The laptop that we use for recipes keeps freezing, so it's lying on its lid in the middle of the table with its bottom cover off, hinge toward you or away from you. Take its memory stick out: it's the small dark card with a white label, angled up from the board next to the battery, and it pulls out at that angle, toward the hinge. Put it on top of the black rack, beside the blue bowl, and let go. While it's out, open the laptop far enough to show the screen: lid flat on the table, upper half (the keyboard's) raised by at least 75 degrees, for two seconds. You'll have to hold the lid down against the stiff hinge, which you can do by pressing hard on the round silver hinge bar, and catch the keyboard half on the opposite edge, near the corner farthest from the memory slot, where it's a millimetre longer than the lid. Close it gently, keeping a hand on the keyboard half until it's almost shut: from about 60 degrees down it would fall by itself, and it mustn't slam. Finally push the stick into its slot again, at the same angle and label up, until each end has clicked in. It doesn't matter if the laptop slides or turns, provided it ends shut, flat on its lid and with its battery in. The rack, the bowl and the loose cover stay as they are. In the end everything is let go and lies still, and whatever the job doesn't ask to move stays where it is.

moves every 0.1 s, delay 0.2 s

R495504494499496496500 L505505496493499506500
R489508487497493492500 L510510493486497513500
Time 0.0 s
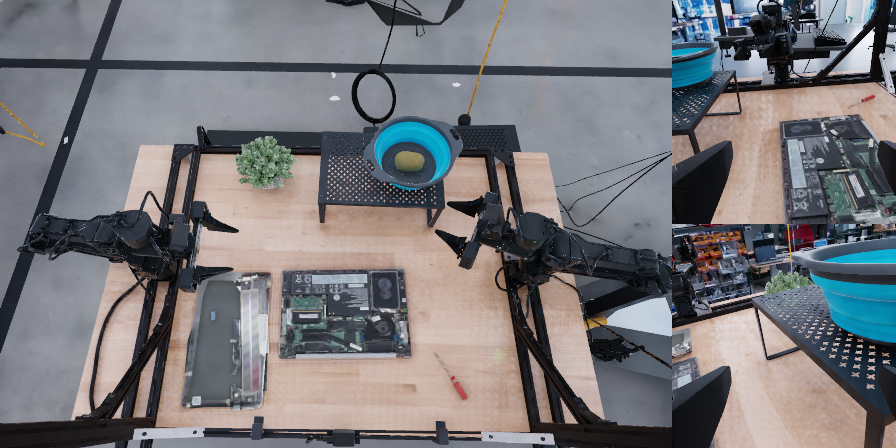C566 R557718355411514543544512589080 L445706329599514497496506400080

R481516477495488485500 L517516487476492522500
R476520472493484481500 L523520484470488528500
R474522469492483479500 L525523481469483531500
R474522468492483480500 L525525481472480532500
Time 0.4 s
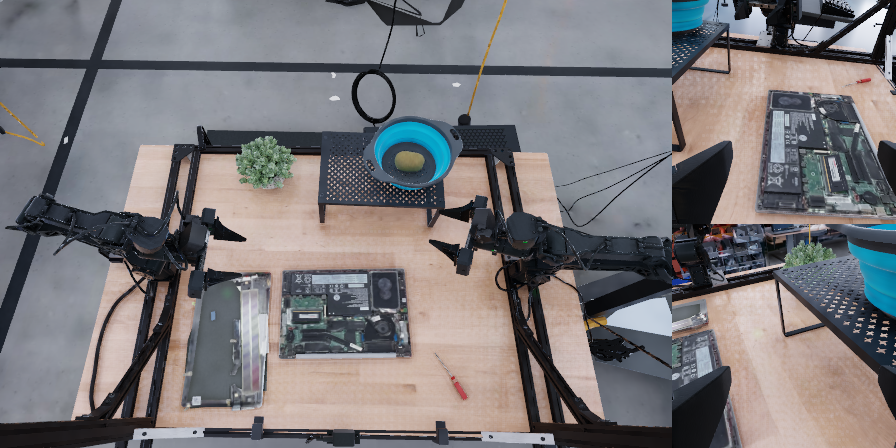C566 R550723347410533528532509594080 L451712325592540499509477403080

R475524468492484479500 L524525480477476531500
R475523468492484479500 L525526482480471531500
R476523468491485478500 L524525481485468529500
R476523468491485477500 L524524481488465528500
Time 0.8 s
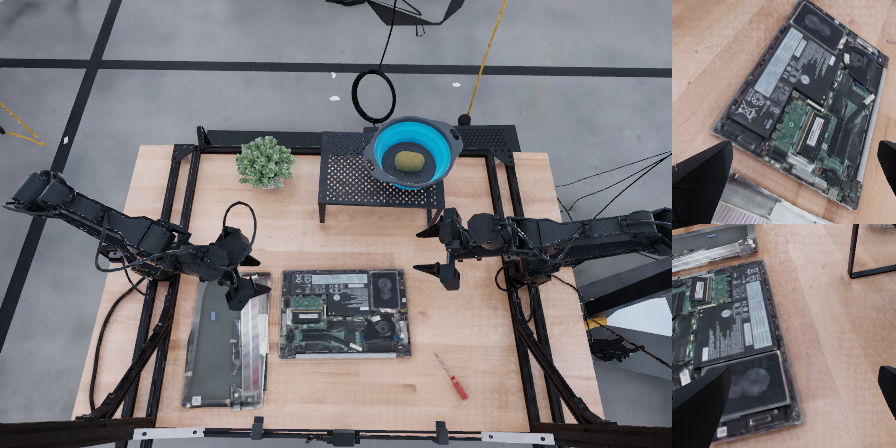C566 R540734334421561503514513598080 L461724317564577505553462424080

R476521467491486478500 L524525480494462525500
R476522467492487478500 L524524481499461524500
R481517474495493487500 L524524481505460521500
R485514480498498496500 L524523482510460520500
